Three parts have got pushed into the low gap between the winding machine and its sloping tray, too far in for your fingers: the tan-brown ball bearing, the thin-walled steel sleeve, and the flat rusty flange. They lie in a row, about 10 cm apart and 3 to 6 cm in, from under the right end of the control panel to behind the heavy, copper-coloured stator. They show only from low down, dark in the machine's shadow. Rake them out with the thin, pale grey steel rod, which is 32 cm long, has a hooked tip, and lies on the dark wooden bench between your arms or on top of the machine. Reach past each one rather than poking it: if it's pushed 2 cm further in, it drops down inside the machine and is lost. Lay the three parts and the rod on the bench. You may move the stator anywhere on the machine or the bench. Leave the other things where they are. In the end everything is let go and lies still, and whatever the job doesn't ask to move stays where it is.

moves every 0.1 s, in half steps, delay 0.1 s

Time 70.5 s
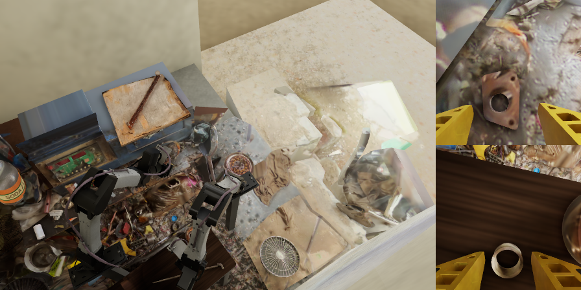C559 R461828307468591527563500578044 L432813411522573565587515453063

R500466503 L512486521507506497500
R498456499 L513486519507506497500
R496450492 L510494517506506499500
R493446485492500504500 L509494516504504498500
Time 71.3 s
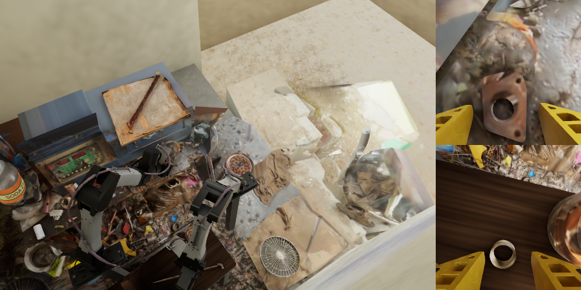C559 R462823308469590530563496578044 L433813413524571566586516452063

R495456489492500504500 L505498511
R497460491493500503500 L505500511
R497466491493500503500 L504500508
R497470491491500503500 L504500508
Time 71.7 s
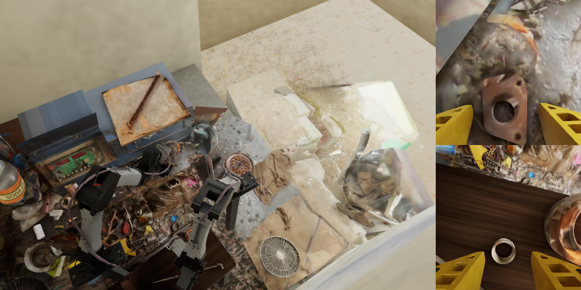C559 R462821308469590530563496578044 L433813413524571567587516452063

R496472492493500503500 L504500508
R496472492493500503500 L504500508
R497474493493500503500 L504500505
R497478493493500503500
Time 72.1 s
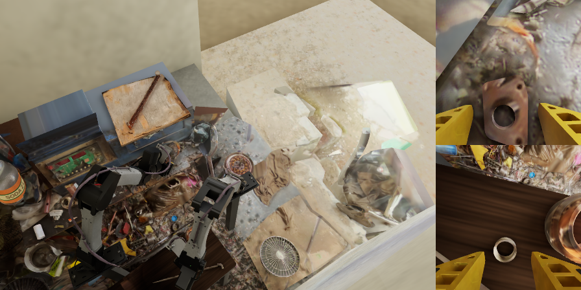C559 R461819307468590528563498578044 L433813414525570567586516452063

R500488497
hold
R502504504
R502502504
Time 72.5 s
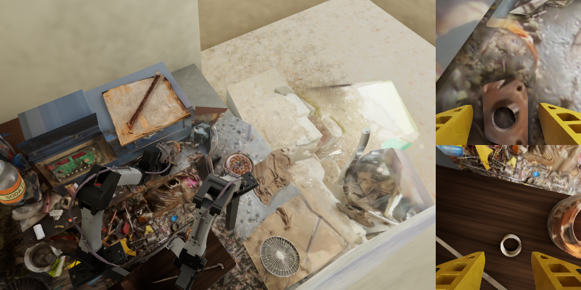C559 R461817306467591526563500578044 L434813414525570567586516451063

R502502504
R502502504
R503502502
R503502502
R502502504
R502502501
hold
R502502501501500498515 L498500499500500500460
R502502501501500498515 L498500499500500500460
R502502501500500500507 L498500499500500500460
L498500499500500500460
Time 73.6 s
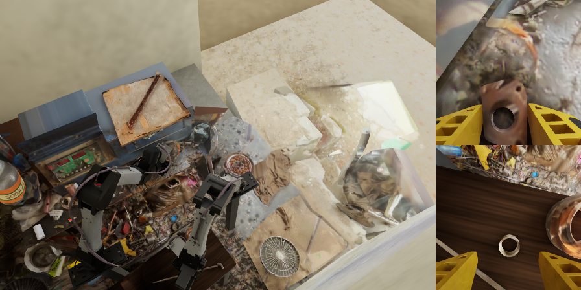C559 R461817307467591527563500578058 L434813414525570567586516451041

L498500499500500500460
L498500499500500500460
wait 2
L502482487
L503464475
R502498514500498503500 L499452448
R503494524503496507500 L499442428500500497490
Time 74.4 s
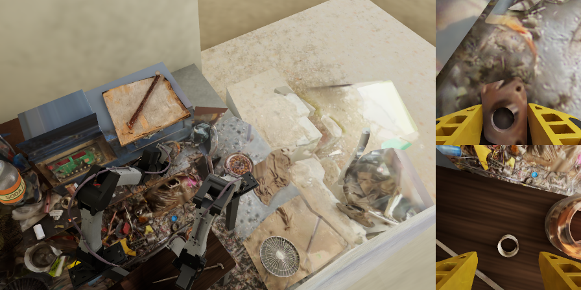C559 R462817307467591527563499578058 L432813410524573564586515451041

R502488528503494509500 L503432433503498495490
R497478539503490517500 L510432434509498491490
R495472555504486522500 L508438432510496490490
R495468570509482526500 L501450425507496490490
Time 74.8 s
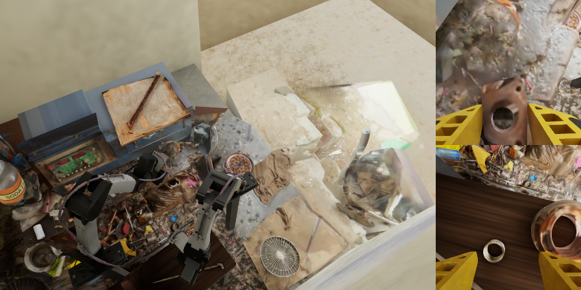C559 R464816314462589526561502579058 L430810397525576561585513449041

R493474556510484521500 L501456447507494490490
R490476556511486520500 L502454448510494490490
R488476562512486518500 L502454441510494490490
R487472574512486518500 L500454427508494489490
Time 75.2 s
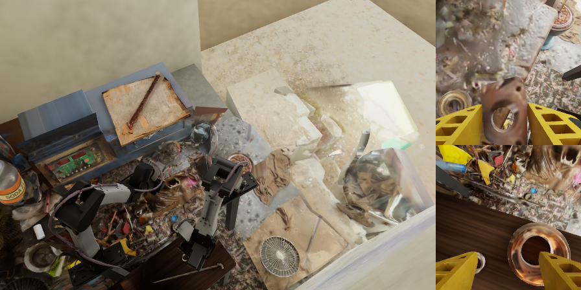C559 R465813325453584526555506583058 L428809385526577559586510450041

R484476557511488515500 L502456448510494490490
R481478562512492514500 L501458447509492491490
R479480568512494511500 L497462437507492490490
R479478583512496511500 L495462423507492490490
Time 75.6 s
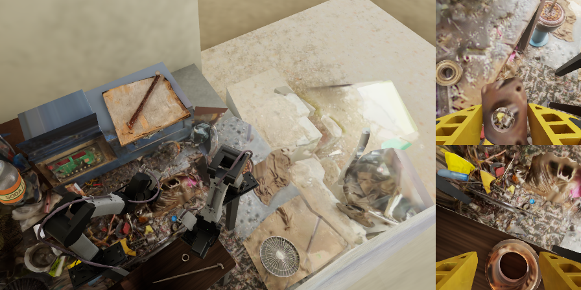C559 R464810334447581525551507586058 L427807373527577558586507450041

R479480561510496510500 L499464446509492491490
R478484563513496506500 L503470446509492491490
R476486569512498504500 L505476437506492492490
R476484583514500500500 L503480422506494492490
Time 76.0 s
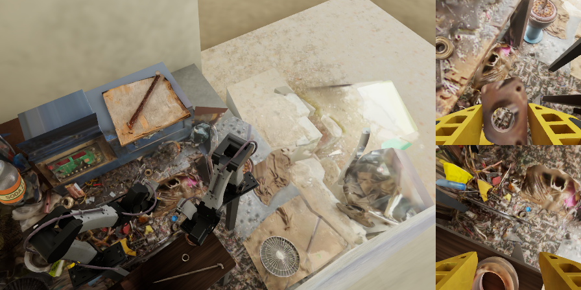C559 R462808345445579526551507585058 L427805361529577557586505450041

R481486562514498500500 L503476446507492490490
R476488559513498499500 L508482450507492490490
R470488564514498498500 L513488443506494492490
R466486576513500495500 L517496427505496493490
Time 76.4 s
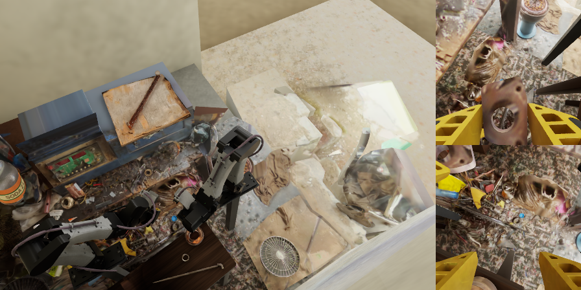C559 R458806355445578530554506584058 L428805349531577555585503448041

R475490556512496494500 L512490448507494493490
R473494552511494491500 L513492453509492491490
R465494554510494490500 L517496448507494490490
R458492561510496490500 L521502434506496492490
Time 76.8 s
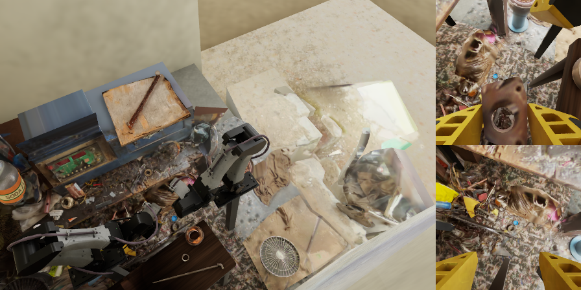C559 R453803365446577535557503582058 L432807337534578553583502444041

R466492545507492490500 L516498453506494492490
R458488536507490490500 L516500455506492492490
R444484534503492492500 L517508448505494493490
R429478538502494494500 L523512436505498493490
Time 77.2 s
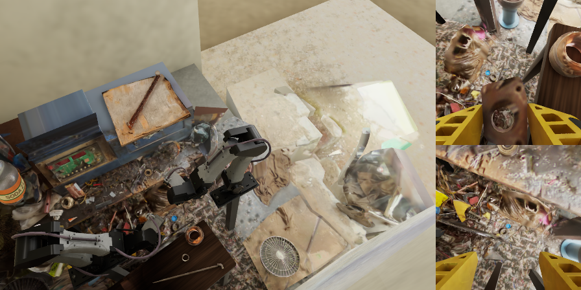C559 R448803374450578537558498581058 L436810326536578550580501440041

R437482527502492494500 L519504455506494492490
R436484526502492494500 L523500457505492489490
R429482528502494494500 L533498450506494487490
R417478535502496494500 L544500438505498486490
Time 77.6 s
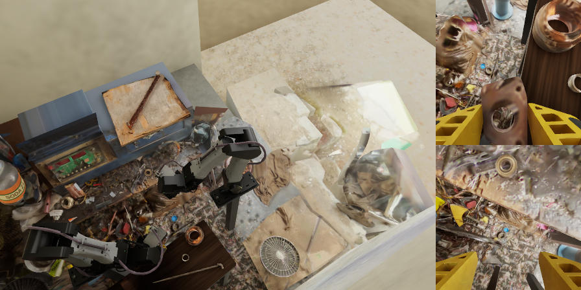C559 R440801379453580538558496581058 L437815315535580548578503437041

R430482527501494496500 L542492454504496483490
R431488530501494496500 L537510468504494483490
R429494536499496494500 L536530474504494483490
R424494539499496494500 L531542473505496486490
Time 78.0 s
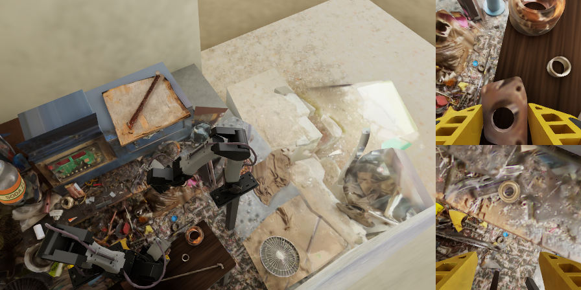C559 R430800385455581538558494581058 L441821307538580546576501436041

R437494531 L523528482505496489490
R448508525500494497500 L520508492506494487490
R458520522 L523496499508494486490
R462524522 L523492499508496486490
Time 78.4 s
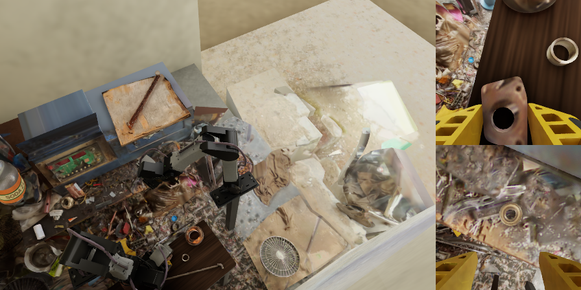C559 R424801389456582538557493582058 L441827305537580546577501436041

R466520520 L520490499508498489490
R467514519 L519488501508498489490
R466510518 L520488502508498489490
R469510517 L519488501508498489490
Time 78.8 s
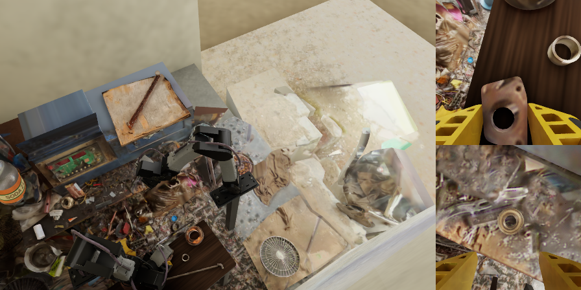C559 R422804391457582537557493582058 L441829305538580547577501436041

R469510517 L519488501507498490490
R471510517 L517490500507498490490
R471508517 L517490500504498491490
R474504513 L516490499504498491490
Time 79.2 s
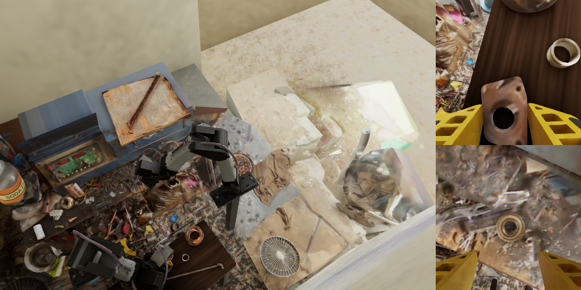C559 R420806392457582537557493582058 L442829305539579548577501437041

R476500510 L514490498503500492490
R479498510 L514490498503500492490
R479498510 L514490498503500492490
R479498510 L511490498505500493490
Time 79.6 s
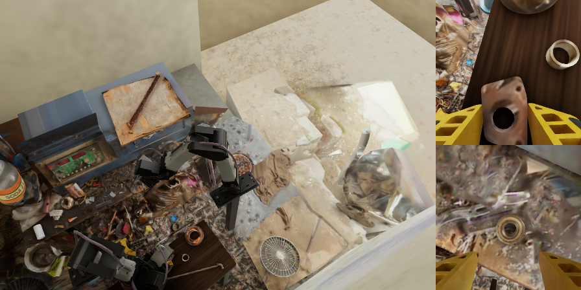C559 R420807392457582537556493582058 L442829305539579548577500437041

R479498510 L510490500505500493490
R483500507 L509492501503498495490
R491502503 L505494503
R496502502 L502496501
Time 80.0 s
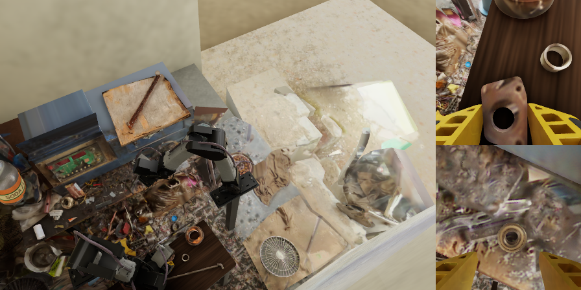C559 R417807393456582537556493582058 L444828305541577549578499437041

hold
hold
hold
hold
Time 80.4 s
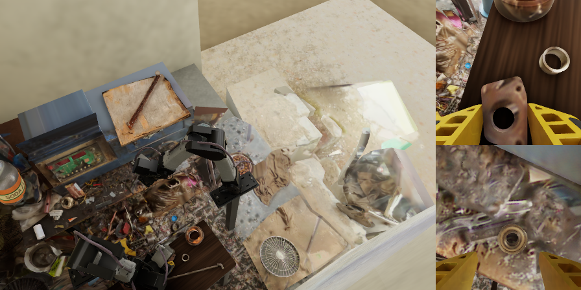C559 R417807393456582537556493583058 L444828305541577549578499437041

hold
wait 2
R497504505 L500500500500500500517
R494510508 L500500500500500500517
R490520515 L500470500500500500515
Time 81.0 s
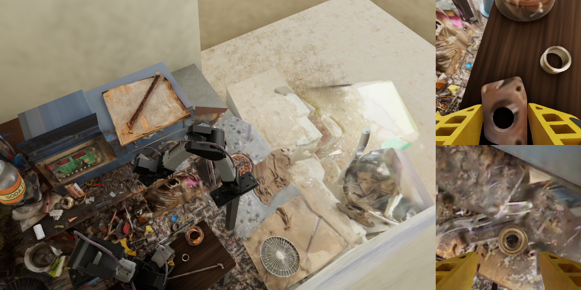C559 R416807394455582537557494582058 L444828305541577550578499437056

R487528518 L497442500
R489530516 L509426497497498493500
R496522509 L512430496495492489500
R499514502 L505444496496488492500
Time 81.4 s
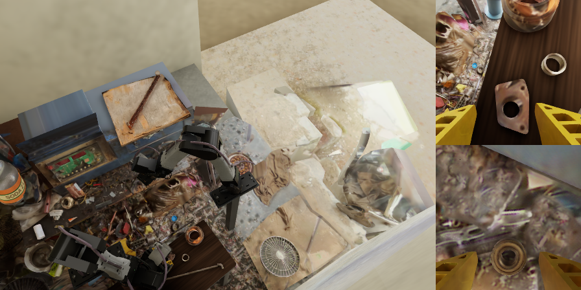C559 R415812397456582537557493582058 L442818306538577551579502438057

R500508500 L501452498496486492500
R500508500 L504460498497486491500
R503508500 L507466497497488491500
R503508500 L506472499497490493500
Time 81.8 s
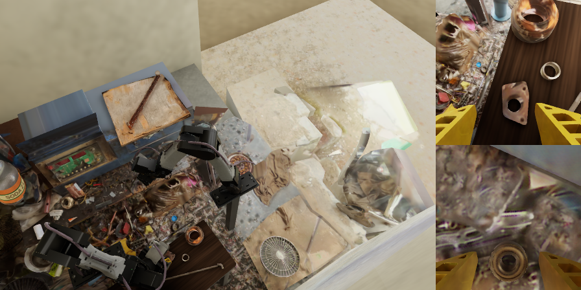C559 R414813397456582537557494582058 L440812306535577553582502443057

R503506500 L506474499497492493500
R503508500 L507476497497492493500
R503508500 L507478497497494493500
R504508498 L507478497497494493500
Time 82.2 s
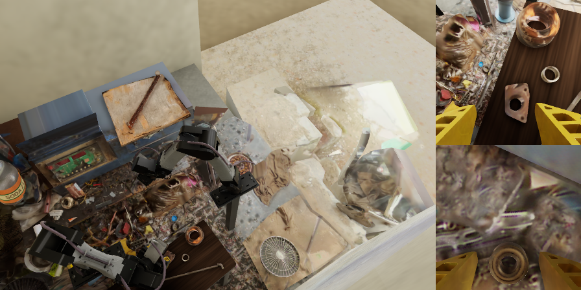C559 R414813397455582537556494582058 L440809306533577555584501446057

R506506499 L504482498496494495500
R506504499 L507486497496496495500
R506504499 L508492496
R506504499 L508494496
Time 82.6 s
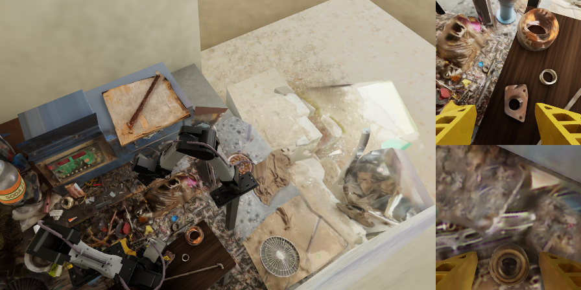C559 R414813397455581537556494582058 L439807306533577555586500448057

R506504499 L507494497
R506504499 L507494497
R506504499 L507496497
R506504499 L504498498
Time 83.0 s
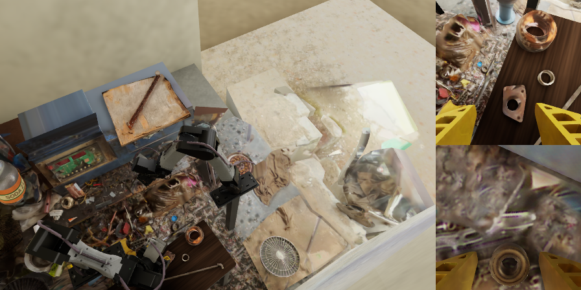C559 R414813397455582537556494582058 L440806306534577555586499449057

R506504499
R506504499
R506504499
R506504499
R506504499
R506504499
R504504501500500497460
R503502500501502498460
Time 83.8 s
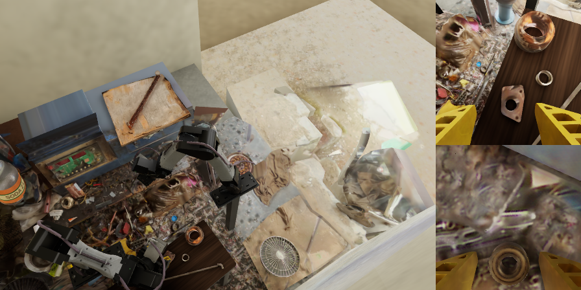C559 R414814397455582537556494582037 L440806306534577554586498448057

R503502500501500498464
R500502500501500498467
R500502500501502498467
R500500500501502498467
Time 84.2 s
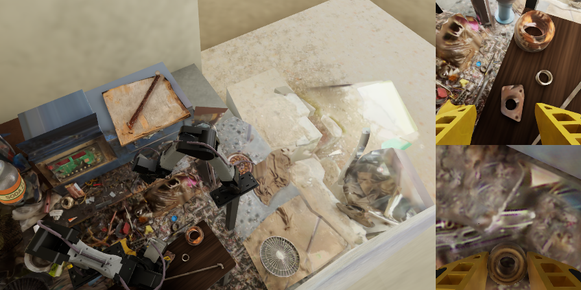C559 R414814397456582537556493582035 L440806306534577554586498448057

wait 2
R505488496
R510476490
R526454469499500502490
R540434450
